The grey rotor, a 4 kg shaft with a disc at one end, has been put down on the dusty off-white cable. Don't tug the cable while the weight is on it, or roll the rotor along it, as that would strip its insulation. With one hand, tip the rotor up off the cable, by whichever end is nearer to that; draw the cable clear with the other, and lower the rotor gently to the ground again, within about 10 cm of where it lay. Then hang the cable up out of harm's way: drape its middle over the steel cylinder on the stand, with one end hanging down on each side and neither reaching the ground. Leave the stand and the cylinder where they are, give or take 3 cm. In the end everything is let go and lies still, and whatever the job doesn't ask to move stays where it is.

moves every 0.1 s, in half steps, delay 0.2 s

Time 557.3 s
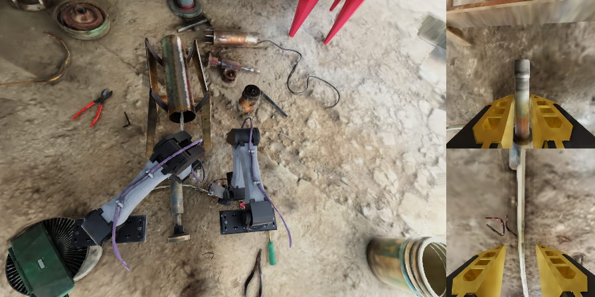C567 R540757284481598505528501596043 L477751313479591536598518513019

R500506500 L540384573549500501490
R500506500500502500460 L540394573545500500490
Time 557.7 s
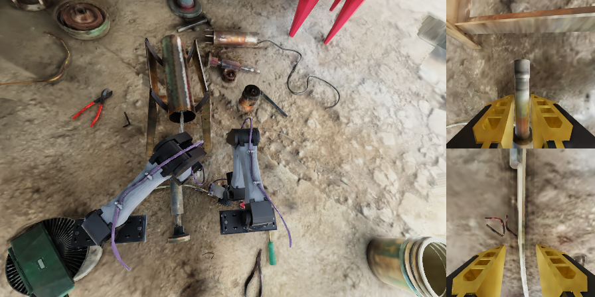C567 R540757283481598505528501596031 L477747313478589541597518514019

R501502503500502500493 L534420567534500500490
R501502503500502500493 L534420567534500500490
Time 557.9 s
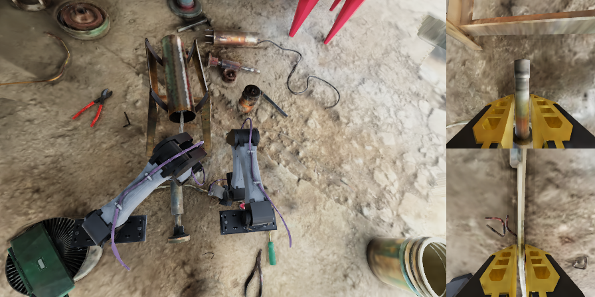C567 R540758283481598505528501596008 L477746313478588541597518514019

R501500503500502500493 L534420567534500500490
L534420569534500500490
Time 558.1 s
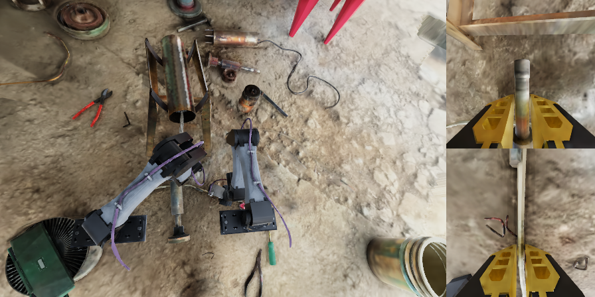C567 R540758283481598505528501596008 L477746313478588541597518514019

L534420569534500500490
L534420567534500500490
L534422567534500500490
L532426568532500500490
L526432566530498499490
